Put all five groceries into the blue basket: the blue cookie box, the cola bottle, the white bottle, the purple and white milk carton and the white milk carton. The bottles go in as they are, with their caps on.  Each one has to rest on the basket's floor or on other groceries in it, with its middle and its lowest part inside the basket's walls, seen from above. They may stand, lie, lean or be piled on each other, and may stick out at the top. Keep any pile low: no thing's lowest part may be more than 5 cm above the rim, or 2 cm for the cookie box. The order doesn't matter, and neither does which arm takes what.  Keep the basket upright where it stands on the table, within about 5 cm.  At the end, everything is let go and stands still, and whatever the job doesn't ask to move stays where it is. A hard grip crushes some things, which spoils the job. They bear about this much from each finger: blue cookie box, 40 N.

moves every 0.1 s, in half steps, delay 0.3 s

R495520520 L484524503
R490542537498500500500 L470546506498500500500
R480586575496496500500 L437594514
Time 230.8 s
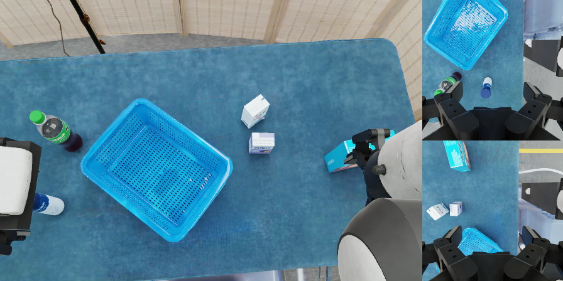C573 R558627267500600501502501400085e563542148 L437624265499600501499501400085e437542145

R468626604494492500500 L407638519
R460658628490480499500 L387670521494498500500
R456672638488470499500 L379686521492498500500
R457674646488460499500 L378688523492498500500
R459668652490454499500 L380686525492498500500
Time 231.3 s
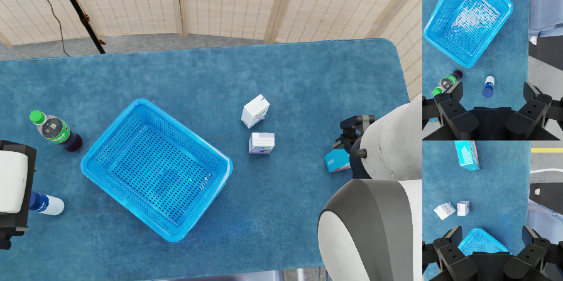C573 R556635276500600505505505400085e562538159 L430634267499600503499503400085e436540150

R461664654490450499500 L380684525492498502500
R463662654492448500500 L380686525492498502500
R463662654494448500495 L391682522492500502500
R461664654496448498495 L400678524492500502500
R461666654496452498495 L425648522494500502500
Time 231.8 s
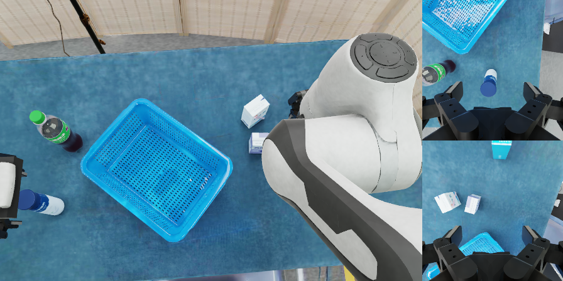C573 R549663300500600502529502404085e559536201 L410666271501600503502503400085e433534177

R461668652496456498500 L445620519494500502500
R466668642496466498500 L467576514
R472666631498476498500 L483540511
R480642601498486498500 L491516510
R488616575500490498500 L494504506
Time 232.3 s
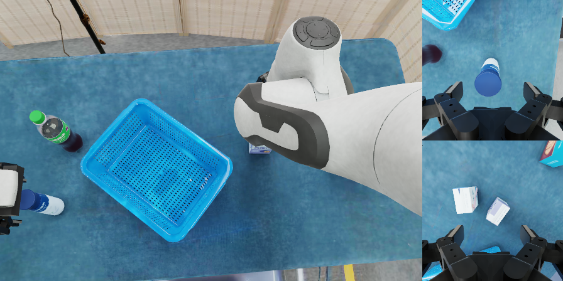C573 R541693327499600500557501418080e555555237 L395694273500600500503500400085e427539211

R493572548500494498500 L494502502
R498538530500494496500 L496502500
R501514516500494496500 L496504498
R501504510500494496500
R504504504500494496500
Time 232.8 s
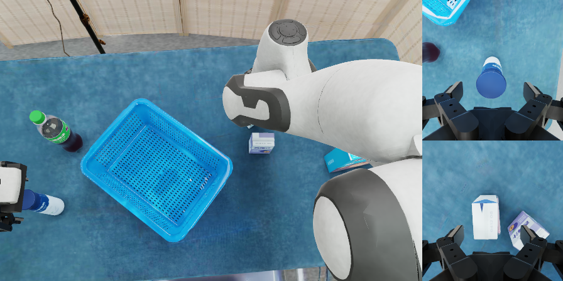C573 R538713340499600499560500420080e553572253 L394696274500600500503500400085e426542216

R504506502
R504508500
R504508500
R504506500
R502506500
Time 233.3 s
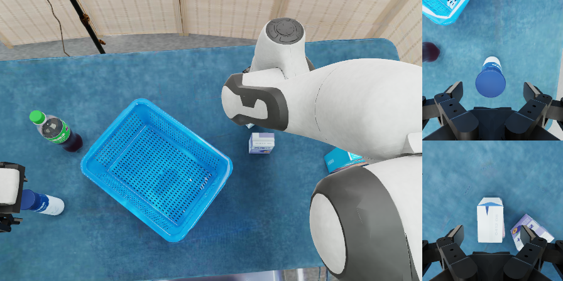C573 R538712341500600500561500421080e553574254 L394696274501600500503500400085e426542216

R502504502
hold
hold
hold
hold
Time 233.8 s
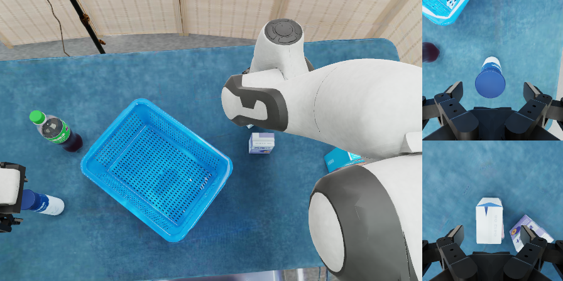C573 R538713341500600500562500422080e553574254 L394696274501600500503500400085e426542216

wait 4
R498528502500504502500
R496558506500506502500
R496578506500506502500
R494590508502506502500
R493568512504506502500
R493540512504506500500
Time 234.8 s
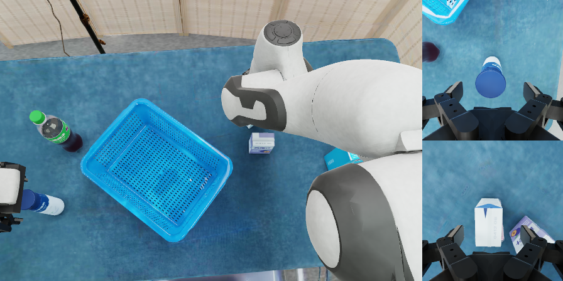C573 R538716341501600499562499422080e553576255 L394696274500600500503500400085e426542216

R495514514504506500500
R495498514504506500500
R495492512504506502460
R496494508504506502460
R496496504502506502460
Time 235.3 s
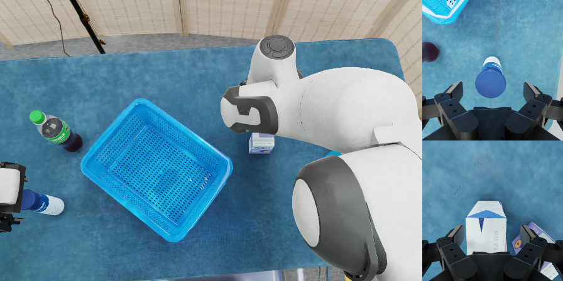C573 R538727340501600498562498422080e552584259 L394696274500600500503500400085e426542216

R496498500502504502460
R498498498500502502460
R498500498500502502460
R498472498500500502461
R498446498500500502462
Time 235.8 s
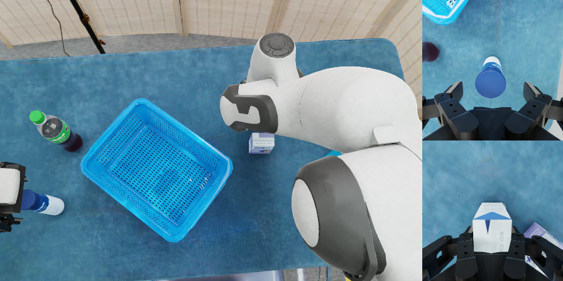C573 R538726342501600500561499420039e552584259 L394696274500600500503500400085e426542216

R494390494500498502462
R493340490
R470322466498494500490
R451324443496492502490
R411362409496486500490
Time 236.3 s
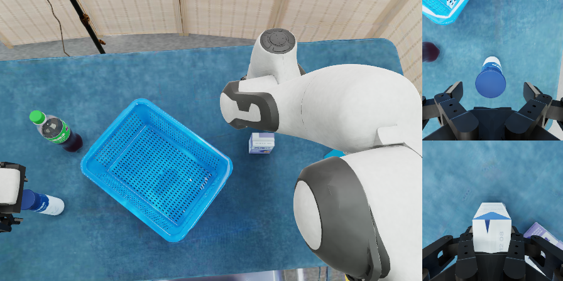C573 R537721344501600501560500420038e552581257 L394696274500600500503500400085e426542216

R381404383494484500490
R358440365494482500490
R348460359496480498490
R352464363498478498490
R357462373500478496490
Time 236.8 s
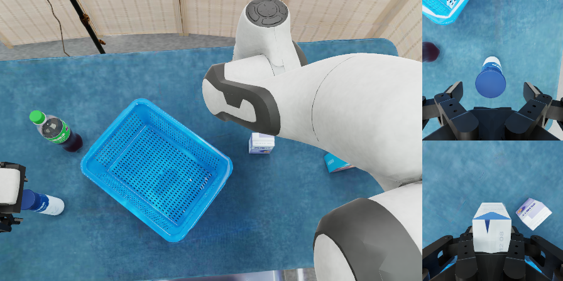C573 R523696337499600501565502424038e549563246 L394696274500600500503500400085e426542216

R363458380502478496490
R364456386502478496490
R366458388502480496490
R366462388502484496490
R386486401502488496490
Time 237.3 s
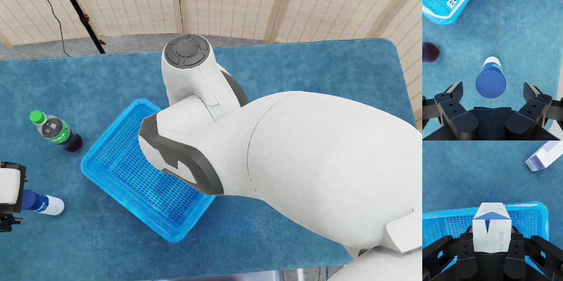C573 R491691314499600499574500432038e539556236 L394696274500600500503500400085e426542216

R403508412500492494490
R441528440500494494490
R468544464
R493538490
R504526506
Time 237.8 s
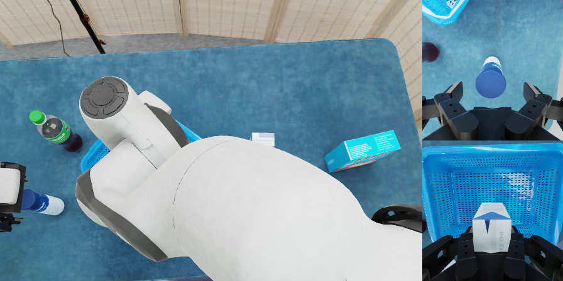C573 R464689295499600499579501438038e531555230 L394696274500600500503500400085e426542216

R507510512
R505498514
R501494512
R498494508
hold
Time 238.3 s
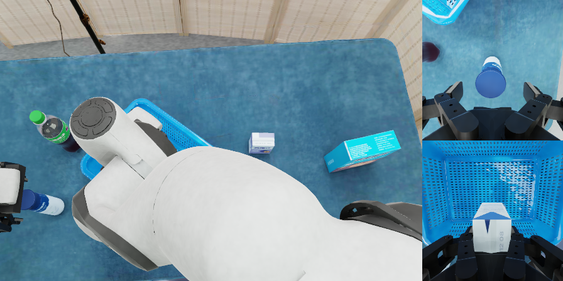C573 R462695291500600499579499439038e528557231 L394696274500600500503500400085e426542216

hold
R502502494
R502502494
R502502494
R502502494
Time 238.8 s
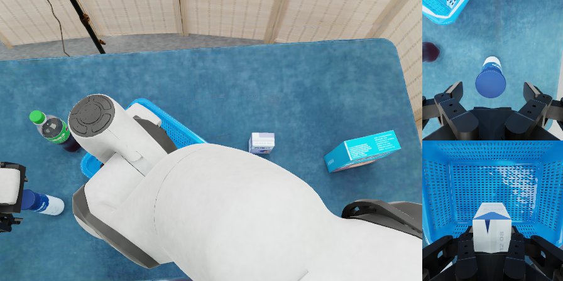C573 R462694293500600500579500439038e528557231 L394696274500600500503500400085e426542216

R500502496
hold
hold
hold
hold
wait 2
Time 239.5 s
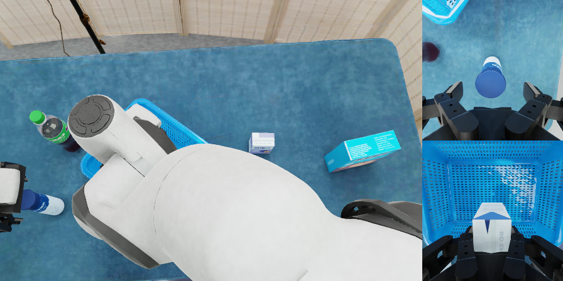C573 R462694292501600500580499439038e527558232 L394696274500600500503500400085e426542217

R502522504
R501546510 L500498502
R501580510 L498516504
R497608512 L496534508
R493626514 L495562510
R493634516 L495586512
R491614518 L493588512
R489592519 L491580512
R487558519506500500490 L489552511
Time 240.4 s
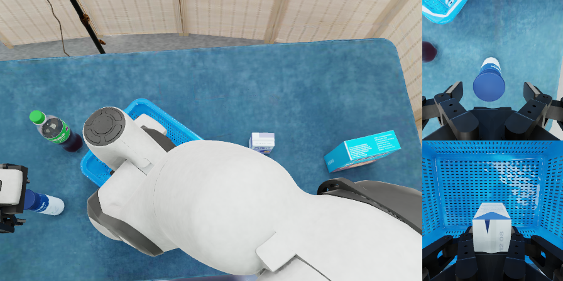C573 R463711291501600498579498439038e524566238 L394701274501600500504500400085e425545221

R487534519506500500490 L489526515
R489512519508500500490 L491506516504504500500
R491502518508498500490 L493496516506504500500
R495498516508498500490 L495494514506504500460
R497498514506498500490 L495494510506504500460
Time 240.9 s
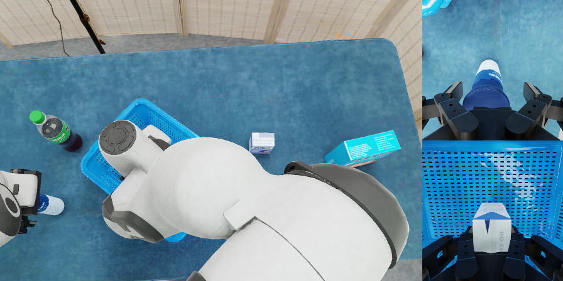C573 R463724292500600497579498439038e521575243 L394712274500600497504497400085e422551231

R497500514506500500531 L498496508504502500460
R497500514506500500531 L498496504502502500460
R497500510504500498531 L500496502502500500460
R498500506502500498524 L502496502500500500460
R500486500500500498511 L502472502500500500460
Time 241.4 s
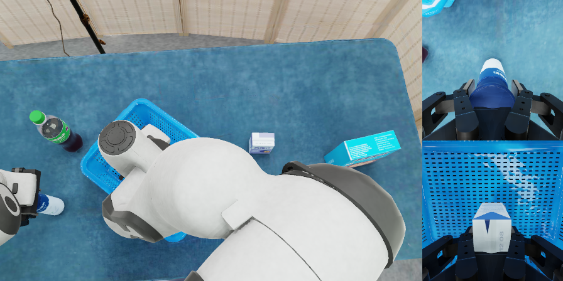C573 R462724293500600499579499439045e520576243 L393711275500600500503500400044e421551231

R504472496 L502446502500500500460
R510452497 L504392502500508500490
R514436497 L508342500500516500490
R528418496498504498500 L534318508500528500490
R543406492496510500500 L559314511502534498490
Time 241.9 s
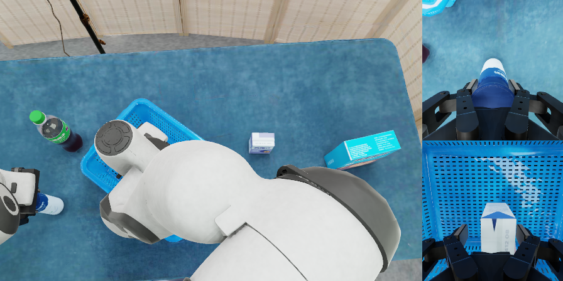C573 R461722295500600501580501439069e519575242 L393710276500600500502500400044e422550228

R586416497494524500500 L607346522502544498490
R624432503494536500500 L638384534500554500490
R666462510492554502500 L660422545498560502490
R689486515492568502500 L669446556498564502490
R695504517492578504500 L665460564496562504490
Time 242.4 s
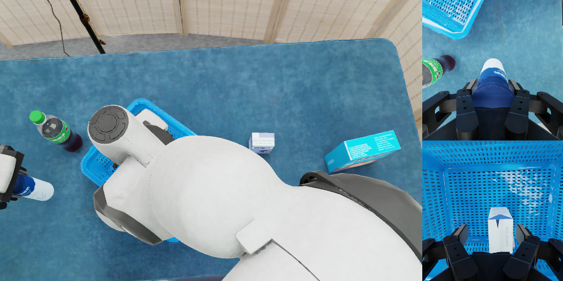C573 R464709299501600504576502435069e523568239 L399683283501600501481501402044e429538208

R693512519494584506500 L656464571496556504490
R683514519496584506509 L632486568496540504490
R677512518496582506509 L608510564496526504490
R667510518498574506509 L569540546496514504490
R659510517498566506500 L542560533494504504490
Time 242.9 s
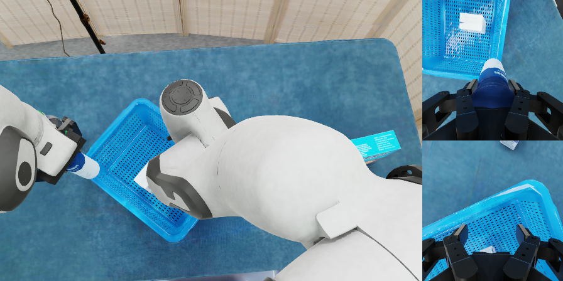C573 R498708308503600502542500409069e535561239 L431672294502600502446503416044e435536203

R647522515498548506500 L517552521496498504490
R637536514498534506500 L505534514498496504490
R602546506498520506500 L501514510
R570556500496510506500 L504500508
R532546494496502508500 L504496506
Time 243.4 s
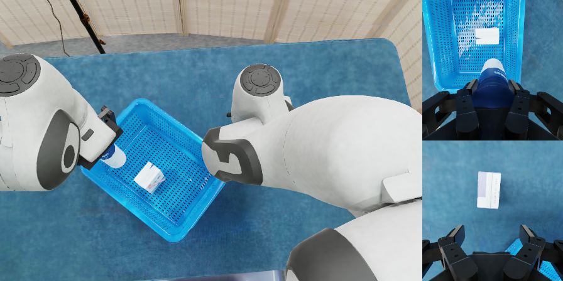C573 R530710316503600501502501400078e544561243 L444678301501600500438501422044e438539211

R506532494498500508500 L502496504
R492518498498498508500
R488510497498498508500
R490508497498498508500 L496500500
R492508496498498508500 L494500500
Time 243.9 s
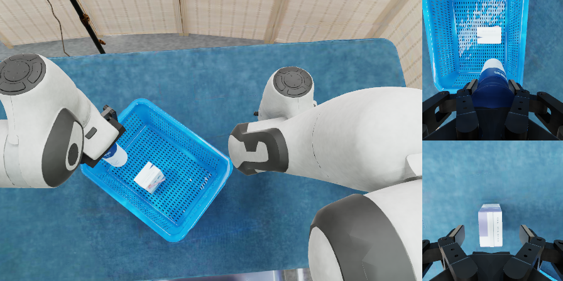C573 R543716317503600500495501400078e550564247 L444679302501600501439501421044e439540214

R496510494498498506500 L494500500
R500508496
R502506498
hold
hold
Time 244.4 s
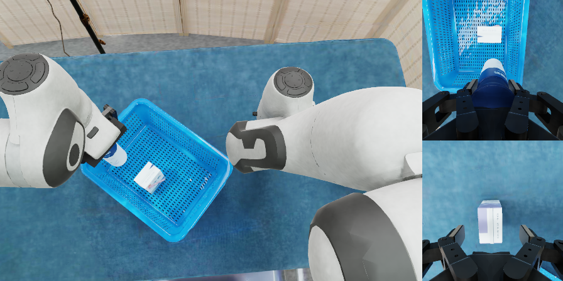C573 R542717317501600500496500400078e550565248 L444679302500600501439501420044e439540213

hold
hold
hold
hold
hold
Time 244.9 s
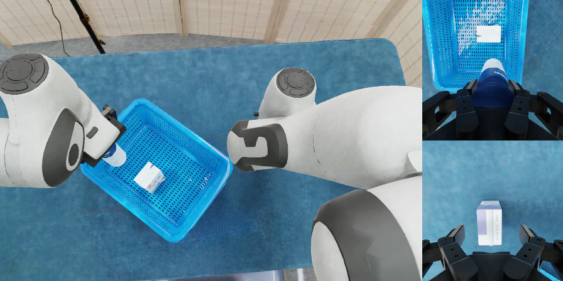C573 R542718317500600500496500400078e551566249 L444679302500600500439500421044e439540214

R498530502 L502524496
R496562506500498500500 L504548494
R496582508 L504584494
R496596508 L504614496
R498572508 L504634496
R500544508 L506642496
R499516510 L506620500
R499498510 L506596506
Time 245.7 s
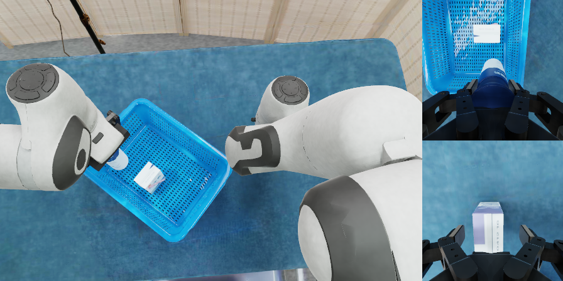C573 R541727317500600499497499400078e550572252 L444688301499600500439499421044e440543220

R500490508502498500460 L505562512
R500490504500498500460 L505536514
R500492500500500500460 L503516512502496496490
R500494498500500500460 L504504508502496496490
R500494496500500500460 L504500506502496496490
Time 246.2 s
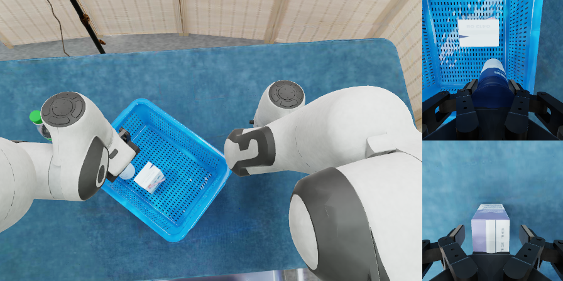C573 R541732318500600500497500400070e549577255 L444708300498600498438498422044e442553234

R500494496500500500463 L502500502502496496490
R500470496500500500463 L502500500502496496490
R500444496500500500463 L502502500502496496490
R498392494498504500490 L502502500502496496533
R497346486498510500490 L502502500502498496533
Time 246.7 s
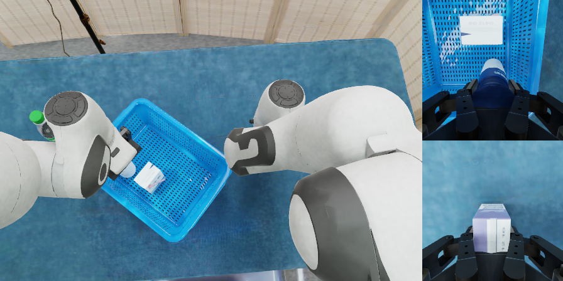C573 R541732319500600500497500400037e549575255 L444709301498600499438498421044e442554236

R478328469498520500490 L500502500502500496533
R459328452498530498490 L500502498500502498525
R420364423498540498490 L496486496500502500512
R391402404498546496490 L496468496
R368438390498550496490 L494448496
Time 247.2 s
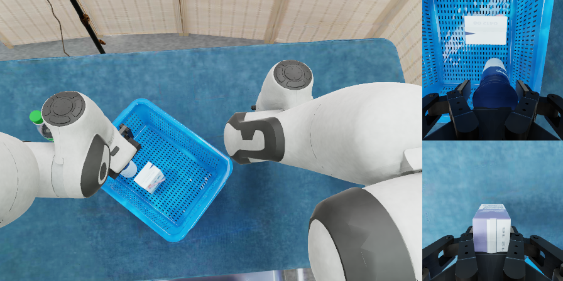C573 R538710320499600500492500400037e549563245 L445709302500600500440500420076e441554236

R360460386498554496490 L490430497500500500500
R358468388498556496490 L476410499498490500500
R360466392500556496490 L462396500498480500500
R362464398500552498490 L423386516496454502500
R364464400500548498490 L388380532496432502500
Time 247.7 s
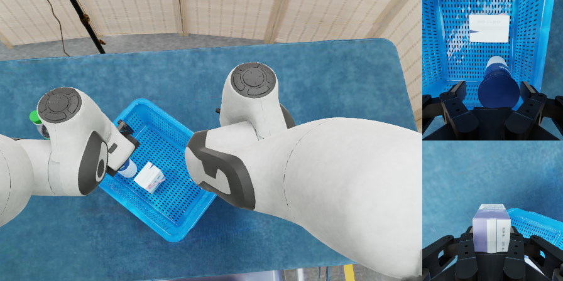C573 R516697306499600499467499406037e542551231 L444705304500600501440501420076e441552234

R383486413500536498490 L359386548498418502493
R402508424500524498490 L344396561498410500493
R439532448500516496490 L346418563498424500493
R466548468500512496490 L354438564496438500500
R487544489502510498490 L389472554496462500500
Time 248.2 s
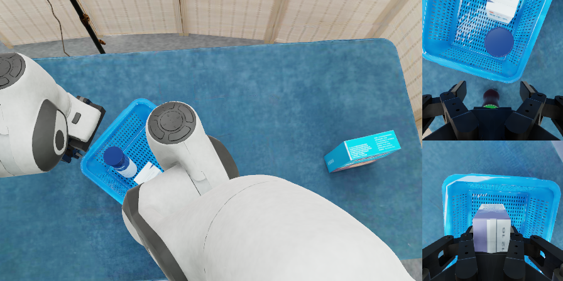C573 R487693287499600499444499417037e533548221 L427686310500600501470501405072e436546225

R496534502502508498490 L419504543494478500500
R498520508502508498490 L458522530494490502500
R496510508502508500490 L485526517494494502500
R493504510504508500490 L499520510494498502500
R493504510504508500490 L502508508
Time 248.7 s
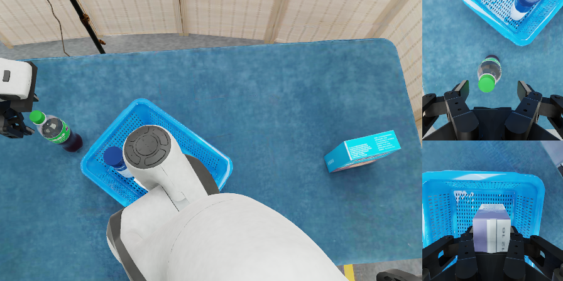C573 R481698281500600498442499419037e528550220 L402676320500600502502502400069e431546225

R496504508 L502500506
R498506506 L504498506
R498506504 L504498504
R498504504
R500502502
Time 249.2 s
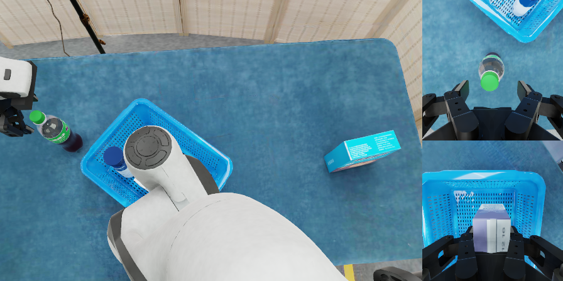C573 R481698281499600499439499421037e528550220 L401679321500600501502501400069e430548228

L496504500
L494504498
L496502498
hold
hold
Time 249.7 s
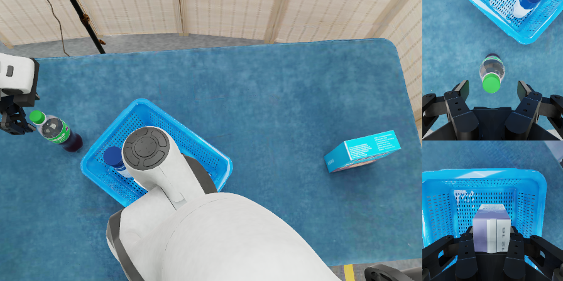C573 R480699282500600500439500421037e527551221 L402679322500600500502500400069e431549229

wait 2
R500524502 L498522502
R498548504 L498548506
R498584504500498500490 L496566506
R498616502 L498578508
R496636502 L499560510
R492644502 L501536512
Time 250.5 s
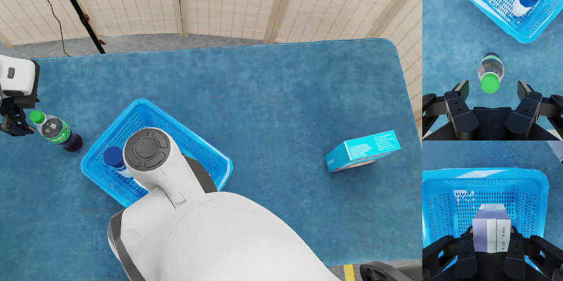C573 R481701282500600500438500421037e525553222 L402681321499600499503499400069e431550230

R492624504 L503514512
R490600505 L503500512506500496500
R490566505 L503496510506500496500
R488538505 L504498506504502496500
R488516503 L502500504504502496460
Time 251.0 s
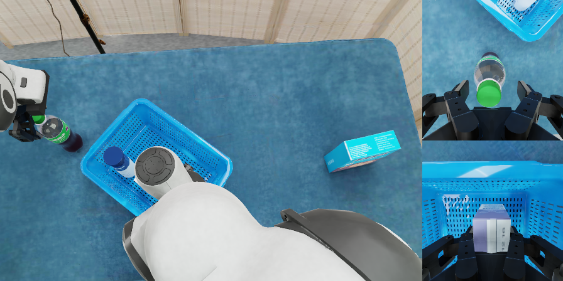C573 R482723282502600501439502420037e517565231 L401690321498600498503498400069e431554236

R490504503496500504490 L500500500502502496460
R490500499496500504490 L498500500502502498460
R492500498496500504490 L498500496500502498460
R496500496496500504530 L500498498500500500464
R496502494496500504530 L502500496500500500466
